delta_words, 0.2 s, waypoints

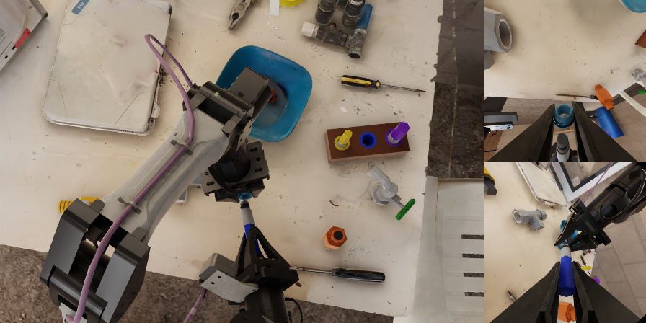R 15 844 86, -17 34 92, 50 -78 38, 16. L 5 885 163, 23 92 -31, 96 -16 24, 25. Camera 990, 0 97 24, 100 0 0

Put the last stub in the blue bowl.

R right 5 down 7 near 3 cw 1 tipright 1 close 16 L left 1 up 2 near 1 tipaway 0 close 11
